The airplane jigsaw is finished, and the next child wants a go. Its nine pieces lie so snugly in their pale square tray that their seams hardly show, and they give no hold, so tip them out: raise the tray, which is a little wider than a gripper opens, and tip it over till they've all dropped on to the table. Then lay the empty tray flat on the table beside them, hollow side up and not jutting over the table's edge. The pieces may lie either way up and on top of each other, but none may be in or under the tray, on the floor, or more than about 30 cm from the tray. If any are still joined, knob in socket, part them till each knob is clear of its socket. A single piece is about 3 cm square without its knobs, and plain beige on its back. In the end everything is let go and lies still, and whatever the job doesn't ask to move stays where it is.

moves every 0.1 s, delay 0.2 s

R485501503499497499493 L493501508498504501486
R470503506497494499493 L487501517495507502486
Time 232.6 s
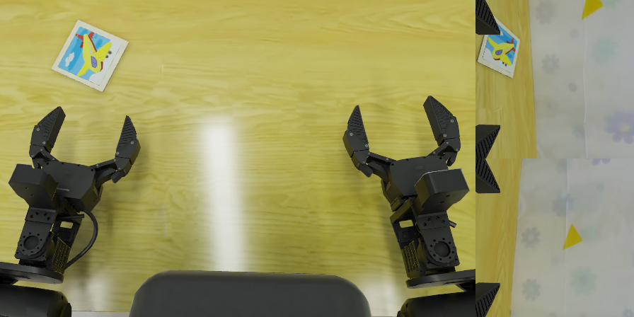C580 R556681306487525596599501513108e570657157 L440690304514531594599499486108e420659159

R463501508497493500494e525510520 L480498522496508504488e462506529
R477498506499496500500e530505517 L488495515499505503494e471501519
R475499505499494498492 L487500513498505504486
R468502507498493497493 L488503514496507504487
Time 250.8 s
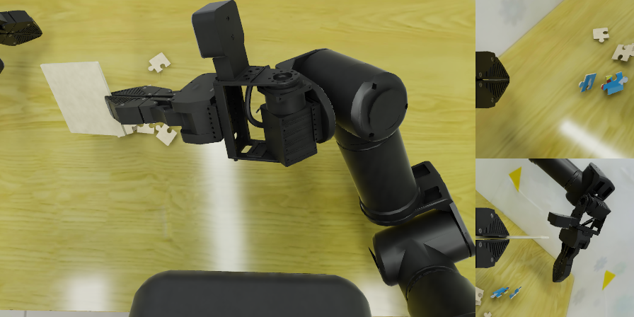C580 R455656292413547515545564563004e559669245 L407695339531587538429548449000e378635243

R502497501548473492497 L502487499502502500500
R503496502552471492497e570456531 L502487500502502501500
R504499498559466489497e585439534 L501488499
R506503492564461487497e579432530 L502489499502502500500
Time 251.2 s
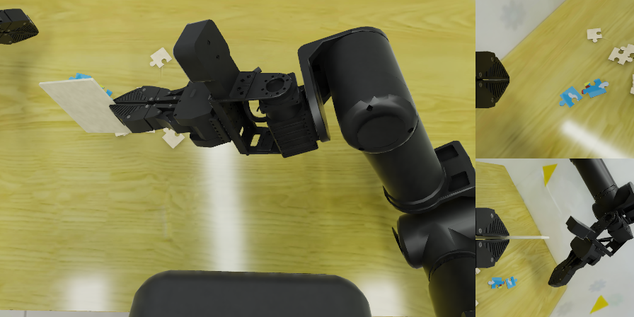C580 R456659292414549513532534588004e566665251 L407692338531587538427548451000e377634242

R506506488566460485497e563435521 L502489500
R515515495546479486497e542460507 L503490499
R522522504525499489497e523484497 L503489498502502500500
R521520512509511494497 L502490498
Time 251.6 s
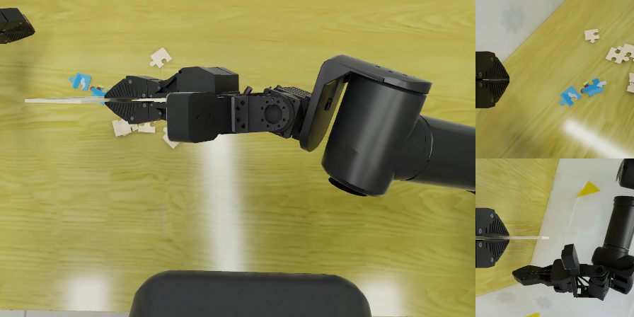C580 R456657295414547517496459591004e591646260 L407689337530587539426547453000e376632241

R518514518508514496497 L503491498
R518514519509513495497 L503490498501502500500
R518515518510511494497 L503489497501502501500
R518514519511510493497 L503489498
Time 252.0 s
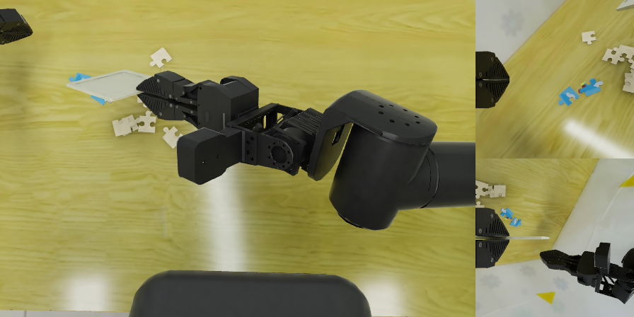C580 R465664302423550539503441581004e596643259 L407687335530587539424547454000e375631239

R518515518512508491497 L503490499502501500500
R517513518512506489497 L503491498502502500500
R518513519512505488497 L503490497
R517512520512502488497 L503492498
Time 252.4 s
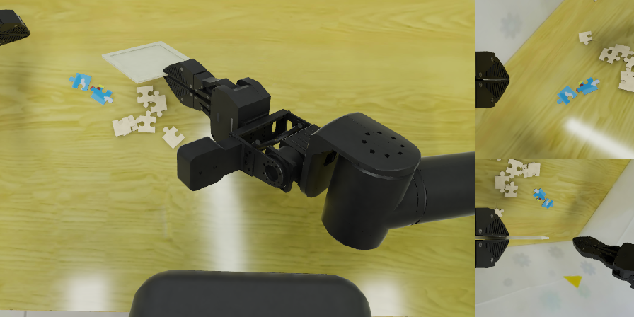C580 R474670311436550558506428569004e595643260 L407684334530587539423546456000e374630238

R516513519511501487497 L503495501
R511507513507501491497 L503496502
R508505510505499492497 L502496502
R509506511506498491497 L502496502
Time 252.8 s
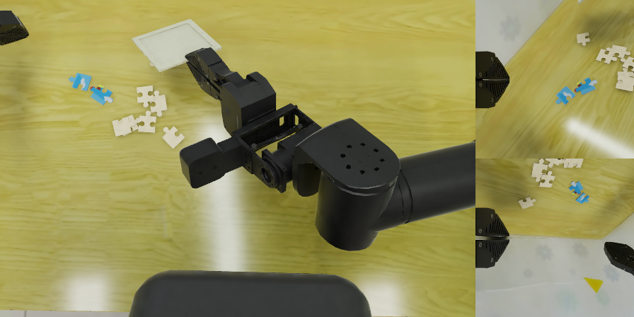C580 R480675318447550568495418557004e594638264 L407683333530587539422546457000e373629237

R510506512507499492497 L502496502
R507504508504499495497 L502497502
R506503507503499495497 L502498501
R506502507504498495497
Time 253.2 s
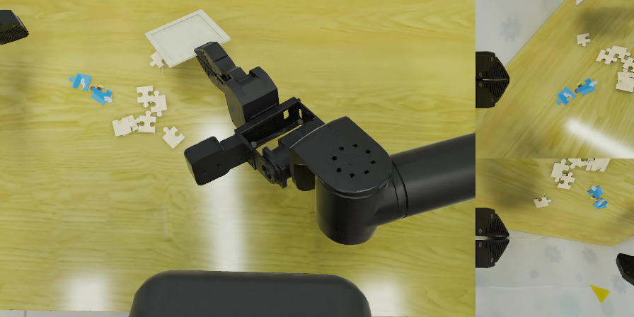C580 R484678322451550571485415550004e594633267 L408682333530587540422546457000e373629237

R505502506504498495497
R506503506503499495497
R505502507503499496497
R504502506503498496497
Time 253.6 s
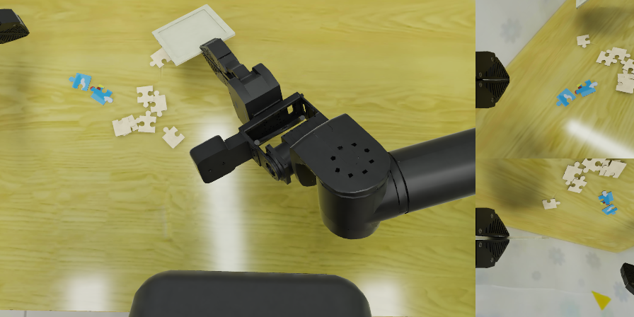C580 R486679324452550572478414546004e594630268 L408682333530587540423547457000e373629237

R503501505502498496497
R503500503
R501499502e501504498
Re501505497
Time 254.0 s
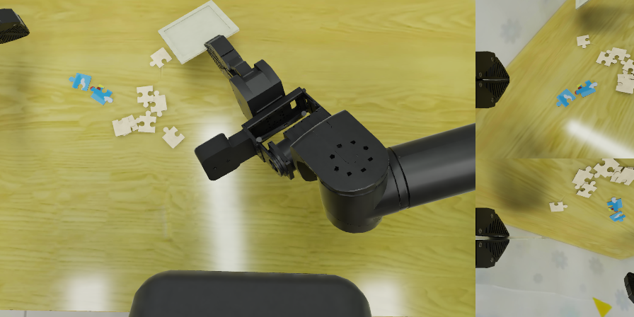C580 R487680326453551572473414543004e594627269 L408682333530586540423547457000e373629237

hold
hold
R500498501
hold
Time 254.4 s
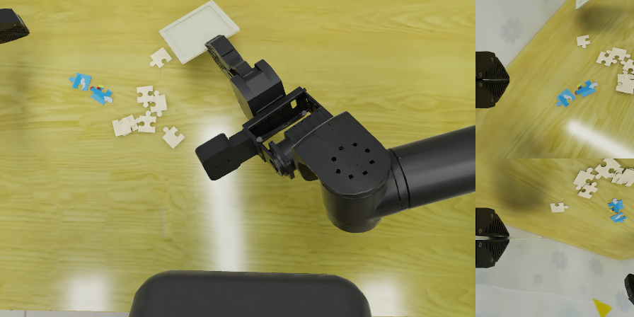C580 R487681326453551572472414543004e595628269 L408682333531586540423547457000e373629237

hold
hold
hold
R508513501500504500497
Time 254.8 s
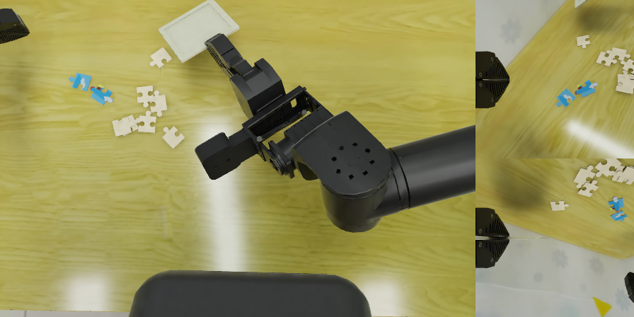C580 R487680326453550573473414542004e595628269 L408682333531586540423547457000e373629237

R515526502500507500497
R513529499499506500497
R507531498499505500497
R503535499500505500497
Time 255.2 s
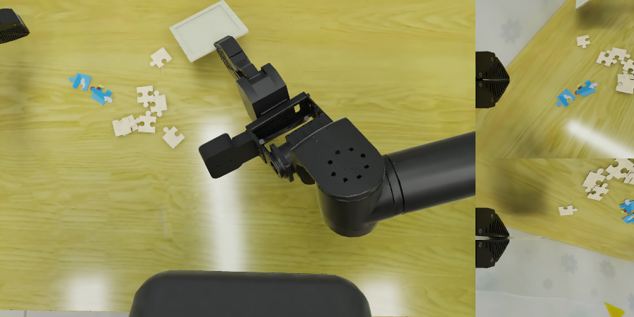C580 R491686327458550576476413544004e594632267 L408682333531586540423547457000e373629237

R501532498500504500497
R500521497
R499512499
R499504501499499500514
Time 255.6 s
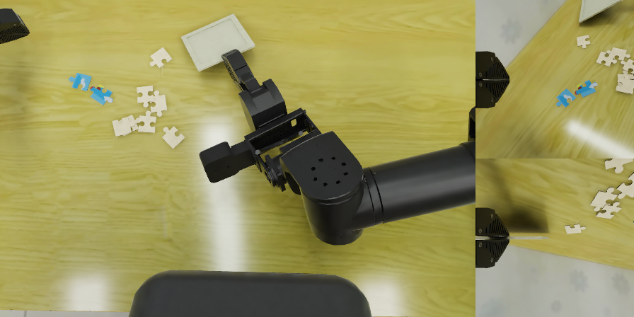C580 R493698327463550578478413545004e591640265 L408682333531586540423547457000e373629237

R498500501498499500513
R501506499495500498512 L500500500500500501516
R502514495493500496506 L500500500500500501516
R501517495493500497500 L499500500500500500529
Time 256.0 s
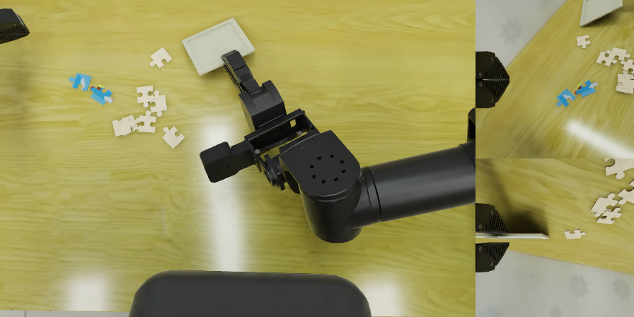C580 R493701327463553577477415548013e591641264 L408682333530586540423547457001e373629237

R501519495493500497500 L499501500500500500522
R500515497494500497500 L499501500500500500530
R498511499496500498500e497503499 L499500500500500500522
R501504494e502504496 L499500500500500500530
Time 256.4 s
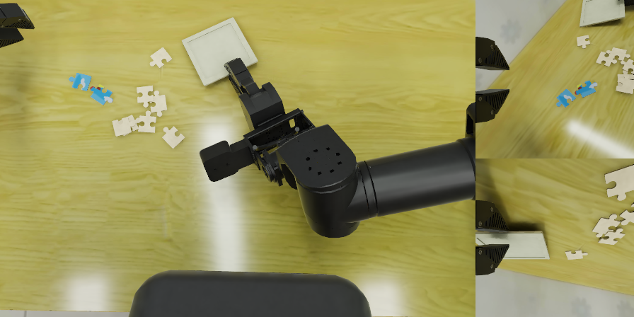C580 R494708325467562571474422556017e590640265 L408682333530587540422547458030e373629237

R505502486 L500500500500500500521
R508495481 L500500500500500500513
R509490479 L500500500500500500505
R506485483500499500514
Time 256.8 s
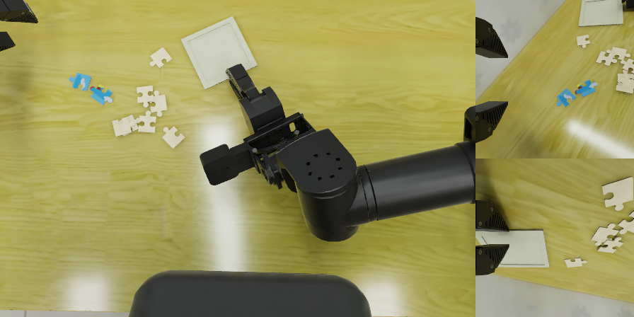C580 R496709322468564570473423558017e590641264 L408682333530587540422547458061e373629237

R503484490500499500514
R502485494500499500511
R502487495
R502490496
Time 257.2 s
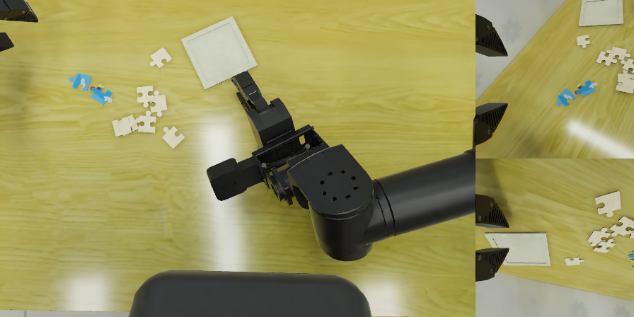C580 R498703316467564569473423558029e593639264 L408682333530587540422547458063e373629237

R501492496
R501493496
R501493497
R501493497e502502498
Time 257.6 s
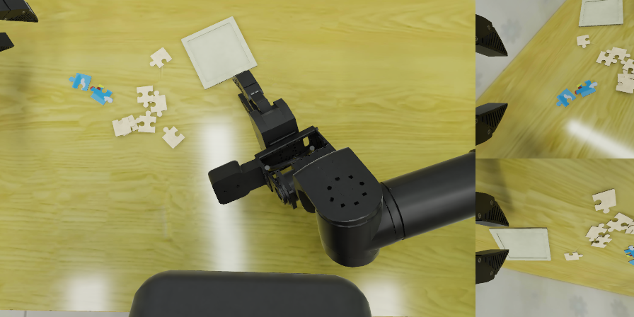C580 R499699315467564569472423558032e594637264 L408682333530587540422547458063e373629237

R501494497e501502497
R501499496
hold
hold
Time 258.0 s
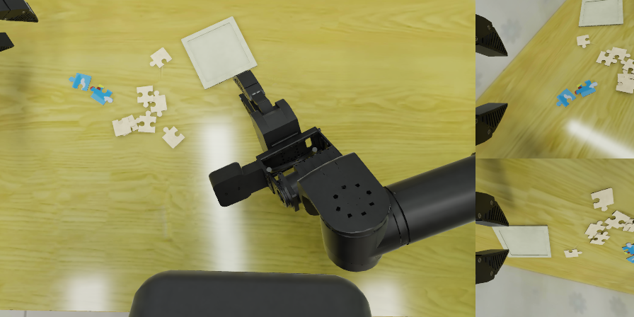C580 R499697314467564569472423558032e595637264 L408682333530587540422547458063e373629237

hold
hold
hold
hold
